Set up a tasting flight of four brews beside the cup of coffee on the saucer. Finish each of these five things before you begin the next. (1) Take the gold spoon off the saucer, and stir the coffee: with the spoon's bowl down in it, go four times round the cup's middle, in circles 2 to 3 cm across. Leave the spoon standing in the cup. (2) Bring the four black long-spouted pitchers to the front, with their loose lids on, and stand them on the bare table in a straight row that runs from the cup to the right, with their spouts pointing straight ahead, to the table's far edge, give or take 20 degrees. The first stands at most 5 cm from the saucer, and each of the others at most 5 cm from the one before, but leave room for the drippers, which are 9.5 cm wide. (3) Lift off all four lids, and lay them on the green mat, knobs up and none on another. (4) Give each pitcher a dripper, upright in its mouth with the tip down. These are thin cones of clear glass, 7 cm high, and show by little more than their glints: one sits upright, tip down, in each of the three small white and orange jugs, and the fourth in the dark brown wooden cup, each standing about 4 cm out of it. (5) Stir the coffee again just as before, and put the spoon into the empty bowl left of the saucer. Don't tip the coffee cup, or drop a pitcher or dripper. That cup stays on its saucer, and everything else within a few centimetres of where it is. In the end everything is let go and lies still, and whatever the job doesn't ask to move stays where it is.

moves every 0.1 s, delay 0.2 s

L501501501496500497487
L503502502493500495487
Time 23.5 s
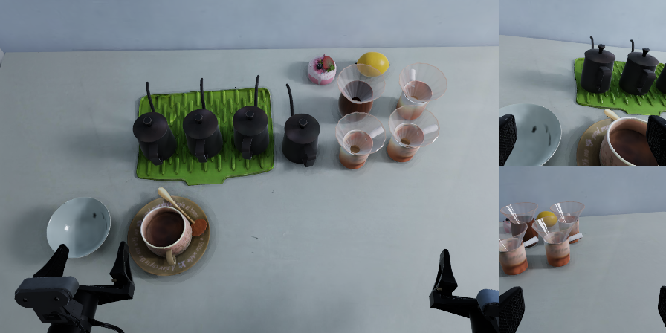C563 R583672296513524596599501486100 L427673302501524597600491501100

L504503504487500491493
L506501505484500488500
L508501507482499486500
L508502509481498487500
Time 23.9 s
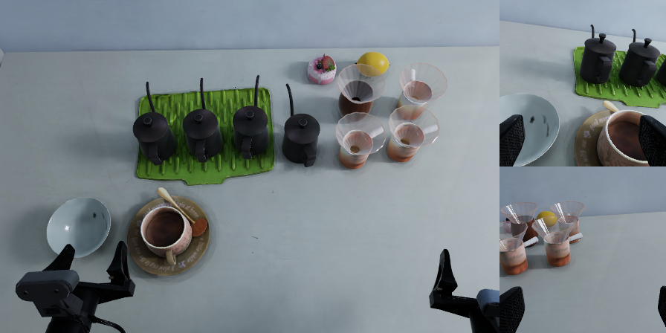C563 R583672296513524596599501486100 L428674303502536593599486503088

L508504511480496489500
L508504513479495489500
L509505515479494490500
L509505516479492492500
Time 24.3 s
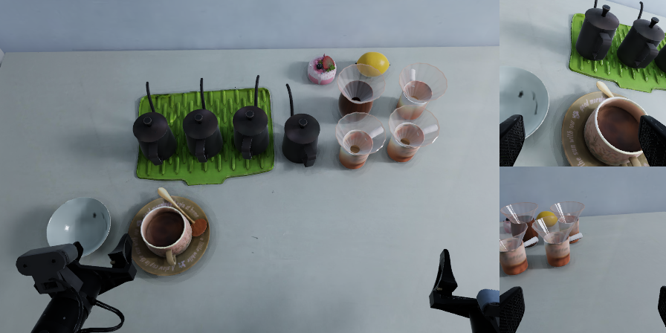C563 R583672296513524596599501486100 L431676306506558581596474512088

L509505518480490495500
L508506520480489496500
L509507522480488498500
L511508523480488499500
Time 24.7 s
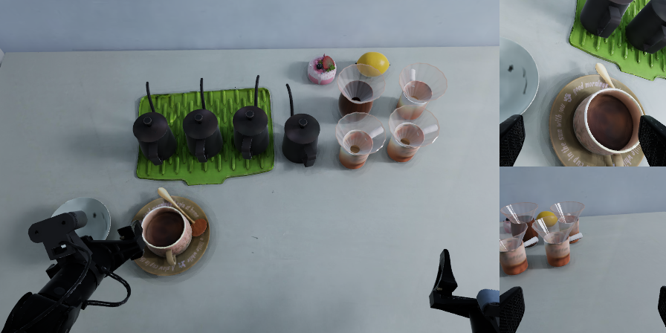C563 R583672296513524596599501486100 L433678311503574567593473526088

L513509524481487501500
L513509523483487503500
L509507516488490503500
L507507513490491504500
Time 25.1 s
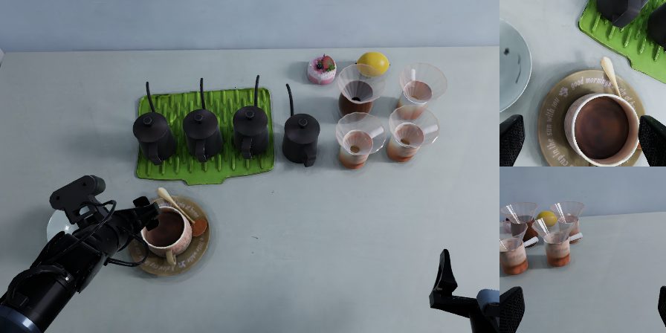C563 R583672296513524596599501486100 L438681319493588547588483545088

L507506512492492504500
L507505512492493505500
L506504510494493504500
L504503508495495504500
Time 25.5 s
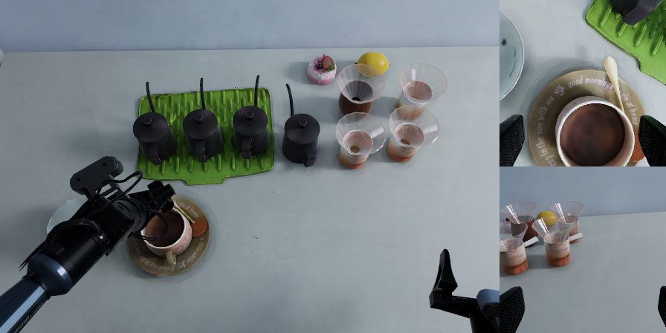C563 R583672296513524596599501486100 L441683322486591539585490552088

L504503507496495503500
L504503506496496504500
L504503506496496504500
L504504506496496504500
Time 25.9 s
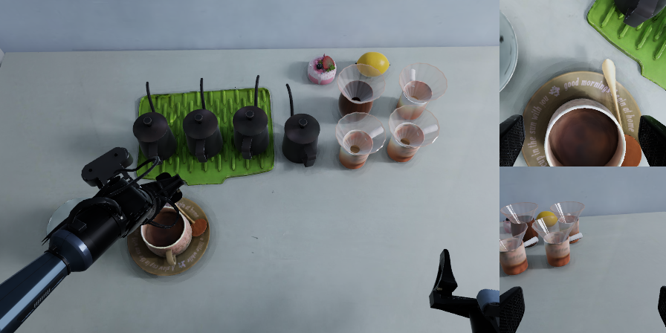C563 R583672296513524596599501486100 L443684325482592534582495557088

L502502505497497503500
L501501503498498502500
hold
hold
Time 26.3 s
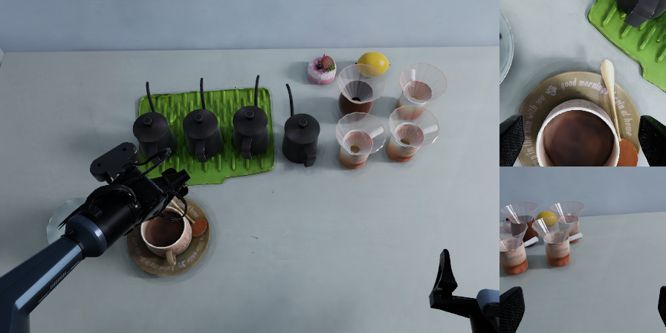C563 R583672296513524596599501486100 L444685326479593531581499559088

hold
hold
hold
hold
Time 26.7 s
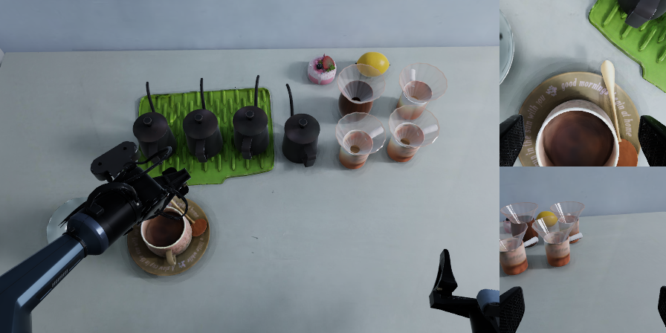C563 R583672296513524596599501486100 L444685326478593530580500560088

hold
hold
hold
L499504506498498497460
L498509512495496495460
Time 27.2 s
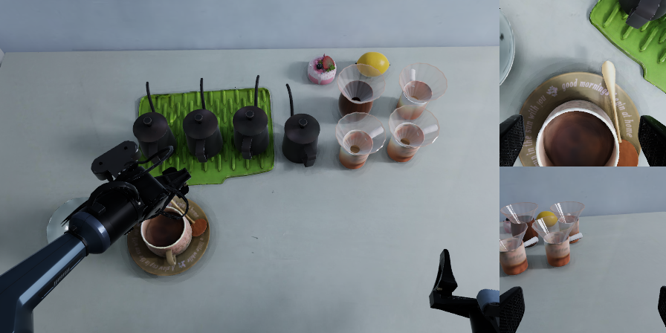C563 R583672296513524596599501486100 L444685326477593530580500560088

L497516521491494491460
L497520526488494488471
L497523528487493486484
L497524528487493485495
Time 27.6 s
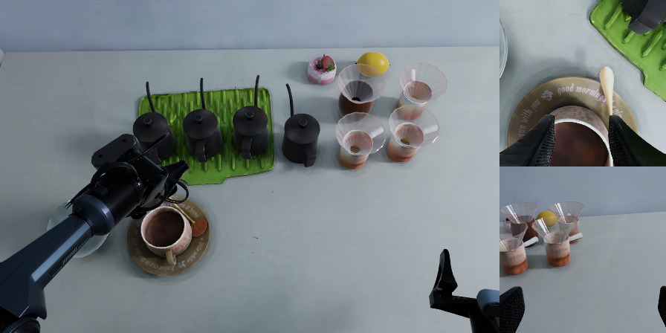C563 R583672296513524596599501486100 L443689332482596520576501565030

L498526523489494488500
L499526516492496490500
L499523511494497493500
L500519507497498495500
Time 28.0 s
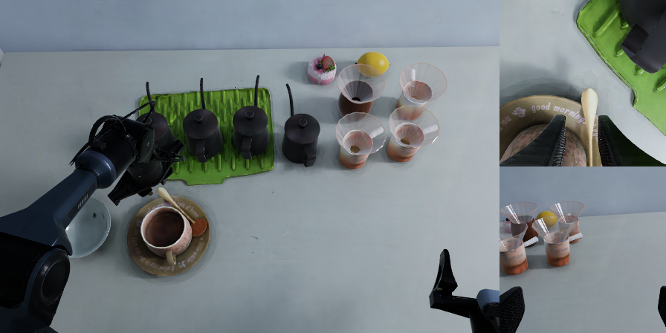C563 R583672296513524596599501486100 L442698341492600506571501571025

L501515505499499496500
L501512505501499497500
L501511505
L500511503
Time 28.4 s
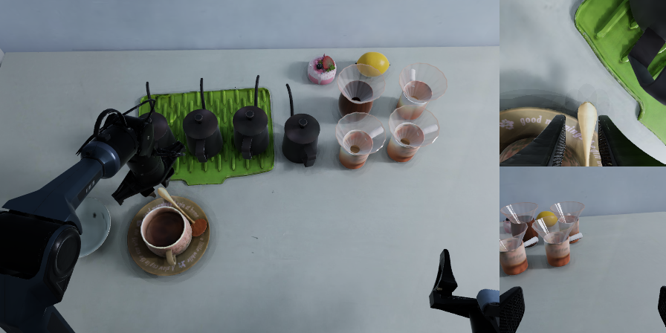C563 R583672296513524596599501486100 L442704342495600501570502571025

L500511501
L500511500
L500511499
L500509499
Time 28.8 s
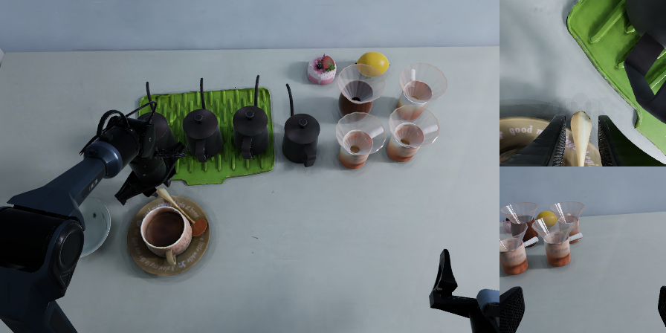C563 R583672296513524596599501486100 L442707343496600502570501571025

L500506499
L499504499
L499503499
L500503499
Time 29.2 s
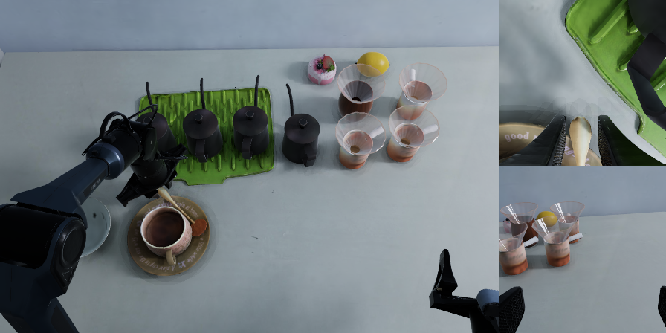C563 R583672296513524596599501486100 L442708343496600502570501571025

hold
hold
hold
hold
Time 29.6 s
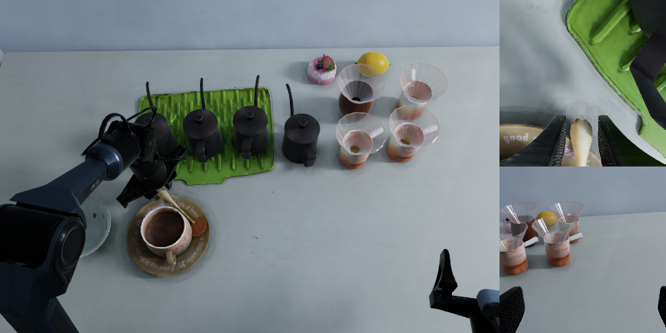C563 R583672296513524596599501486100 L442709342497600503570500572025

hold
hold
L499501500
L499502501
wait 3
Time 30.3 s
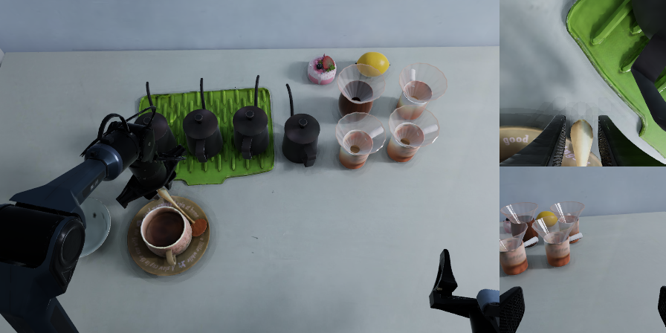C563 R583672296513524596599501486100 L442709343497600503570500572025

hold
L500501500499500500476
L500500500499500500476
L500500500500500500485
L500500500500500500485
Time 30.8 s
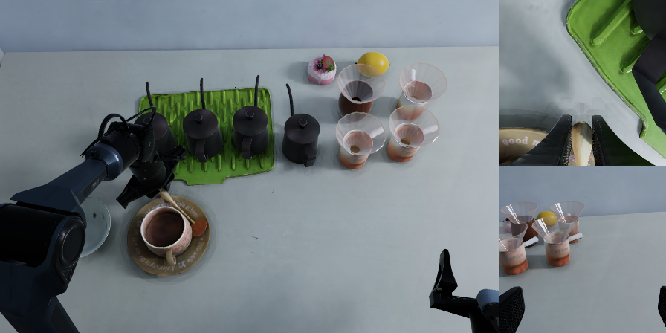C563 R583672296513524596599501486100 L442709342497600503570500572016

L500500500500500500485
L503496502
L506492504
L509480504
L511469502
L511462502502503503490
L509457504506505506490
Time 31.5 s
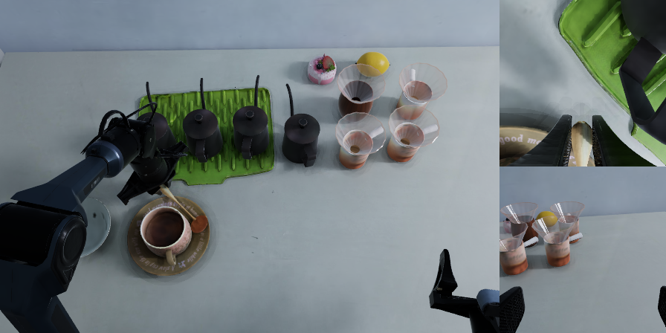C563 R583672296513524596599501486100 L444706344497600502570501571016

L507454506510508509490
L504453506512510512490
L500455504514511514490
L496457502515512514490
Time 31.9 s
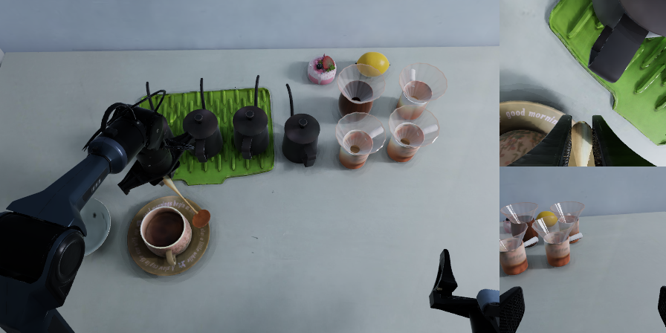C563 R583672296513524596599501486100 L447694345491599510575501566016

L491462498515512515490
L487469493515513515490
L486473490515513515490
L488474491516513515490
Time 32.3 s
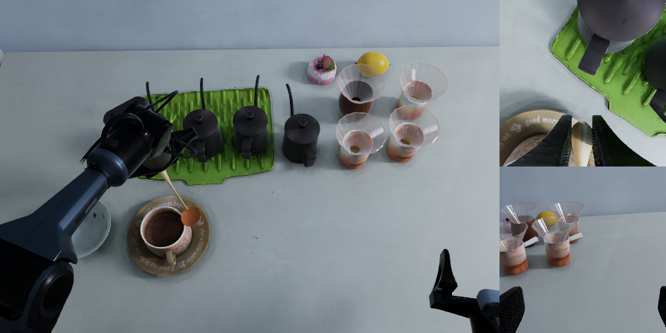C563 R583672296513524596599501486100 L445683345478594526584504554016

L492478492517513514490
L495483492517513514490
L502495493516513513490
L507504495515513512490
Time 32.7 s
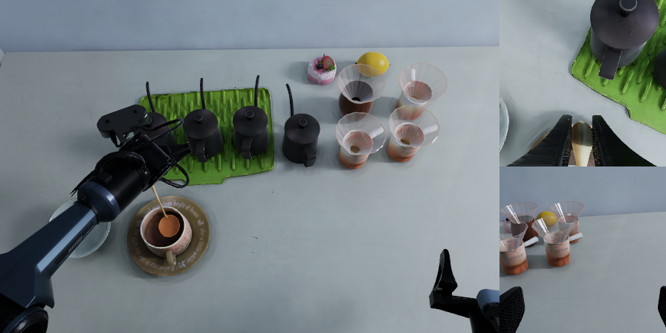C563 R583672296513524596599501486100 L441678341469585544590511542016

L508504498512509508490
L508505499510506504490
L507505500508504502490
L506506499506503502490
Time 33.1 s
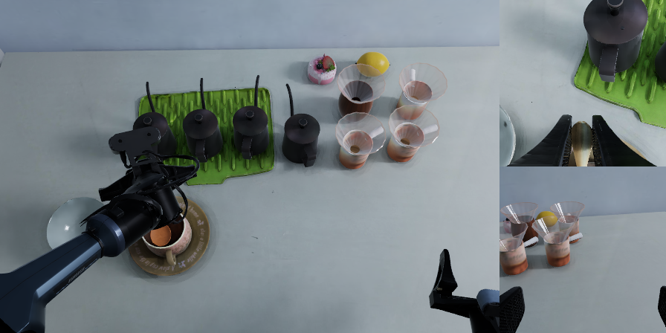C563 R583672296513524596599501486100 L442682339466575557593517534016

L506506500505503502490
L505507500504503502490
L504508499503502501490
L503507499
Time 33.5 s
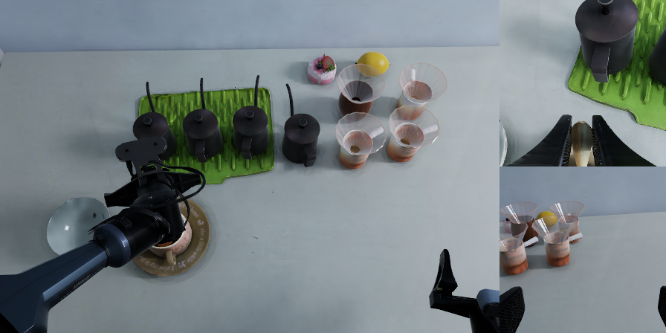C563 R583672296513524596599501486100 L443684338466572561593517532016

L503507499
L503506500
L503503500
L502501500
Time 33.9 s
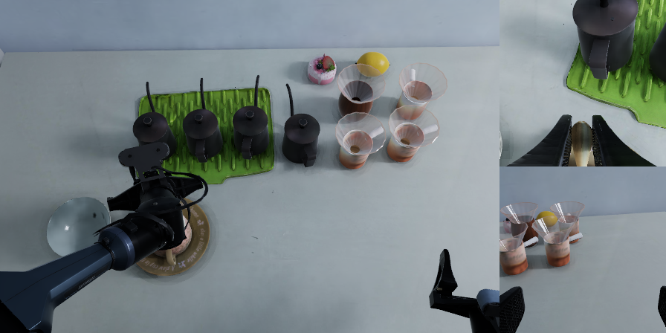C563 R583672296513524596599501486100 L444687338466571562593516532016

L502500500
L502500500
L502499500
hold
